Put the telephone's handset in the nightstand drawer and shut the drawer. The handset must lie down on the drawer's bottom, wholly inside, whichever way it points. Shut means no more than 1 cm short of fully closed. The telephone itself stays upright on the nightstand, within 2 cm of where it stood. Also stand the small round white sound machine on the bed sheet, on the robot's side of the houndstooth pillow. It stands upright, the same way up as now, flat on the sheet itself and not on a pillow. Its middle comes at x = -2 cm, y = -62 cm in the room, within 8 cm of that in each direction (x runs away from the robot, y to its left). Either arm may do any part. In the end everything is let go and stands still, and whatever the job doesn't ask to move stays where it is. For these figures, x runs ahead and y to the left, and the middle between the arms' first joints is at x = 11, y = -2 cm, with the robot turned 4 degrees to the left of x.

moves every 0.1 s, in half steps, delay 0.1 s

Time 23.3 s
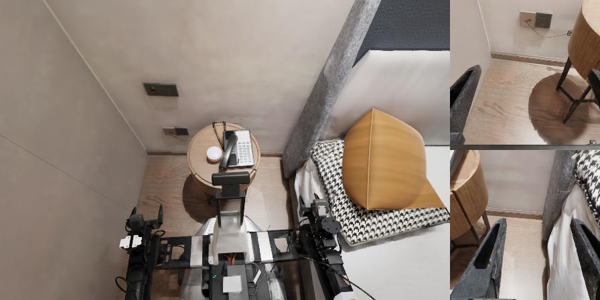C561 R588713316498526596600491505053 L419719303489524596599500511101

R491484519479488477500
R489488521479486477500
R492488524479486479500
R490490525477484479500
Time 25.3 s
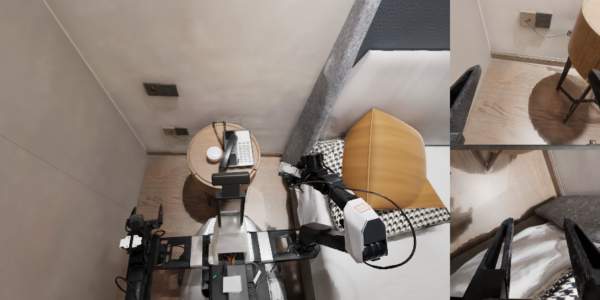C561 R568711340471582549537463585045 L419719303489524596599500511101

R460522526485466489500
R459526521485464491500
R459528521485464491500
R459530519487464491500
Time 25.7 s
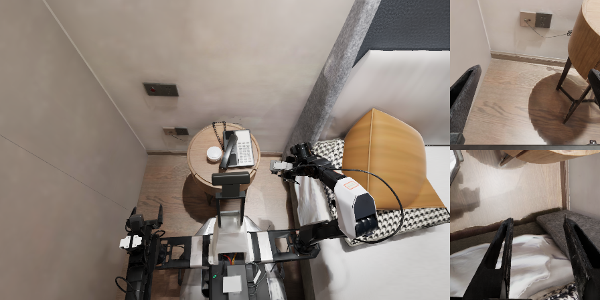C561 R561715344468589533513469594045 L419719303489524596599500511101

R455532519486464493500
R455534515486464495500
R455538513484464495500
R455540509484464493500
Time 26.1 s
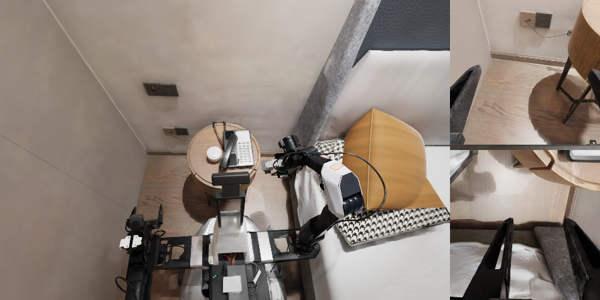C561 R553720347466592517487477597045 L419719303489524596599500511101

R453542509486464495500
R454542505486464497500
R454544503486464497500
R454546499486464497500
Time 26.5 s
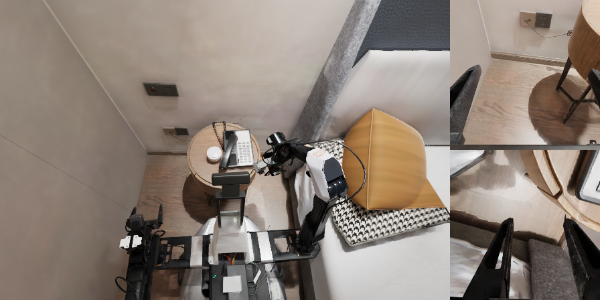C561 R544727348466594501463486592045 L419719303489524596599500511101

R454548497486464497500
R456546493486466499500
R462540494488470499500
R470534494490476499500
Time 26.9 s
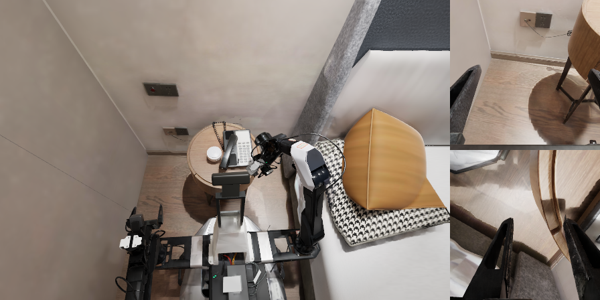C561 R536735348469594485442494582045 L419719303489524596599500511101

R482520497494488500500
R486518495496490502500
R486516493496488502500
R484516495496488500500
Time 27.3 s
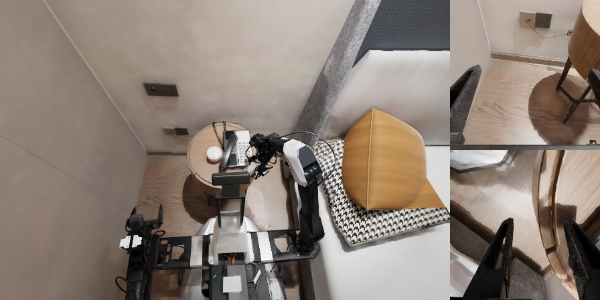C561 R533739347471593479435497576045 L419719303489524596599500511101

R486518495496490500500
R488516495496490500500
R488516495496490500500
R488516495496490502500
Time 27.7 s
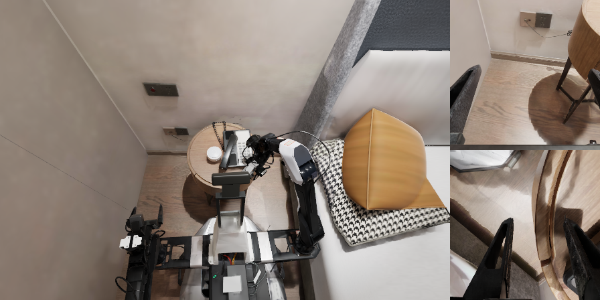C561 R531741346473593475430499571045 L419719303489524596599500511101

R490512495496492502500
R496508496
R496504498
hold
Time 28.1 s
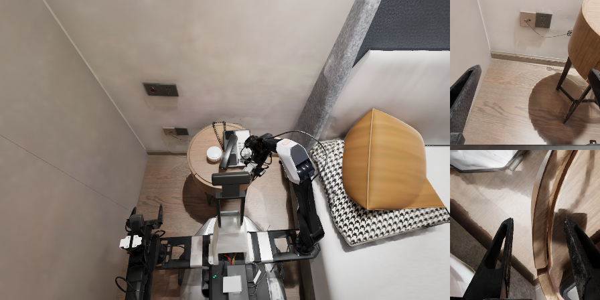C561 R530743346473592472428500569045 L419719303489524596599500511101

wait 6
R500506500
R500512502
R500510502
R500512500
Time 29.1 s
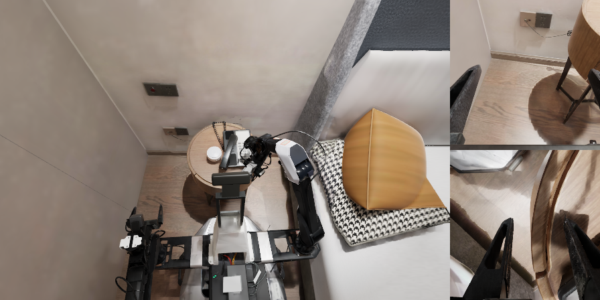C561 R529744346473592471427500568045 L419719303489524596599500511101

R502514500
R502510500
R502512500
R502514502
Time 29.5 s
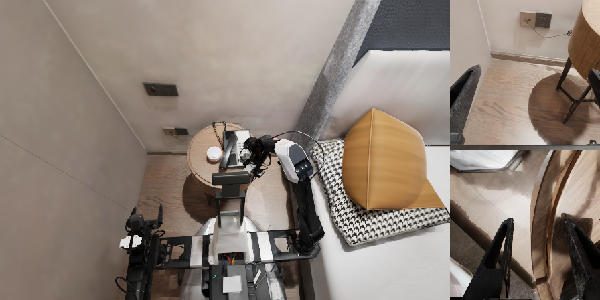C561 R529746346473592471427500568045 L419719303489524596599500511101

R502510500
R502512500
R502512500
R502510500
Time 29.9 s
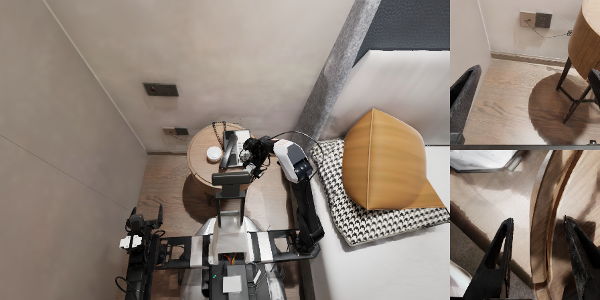C561 R529748346473592471427499568045 L419719303489524596599500511101

R504516498
R500500500500500500500
hold
hold
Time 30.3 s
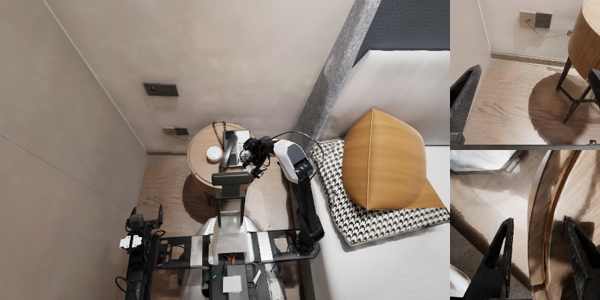C561 R528748346472592472427498568045 L419719303489524596599500511101

hold
R504502502500502498460 L498488504498498500467
R508502503500502496460 L496478506496496500467
R508502501500502496470 L491466511494494498479
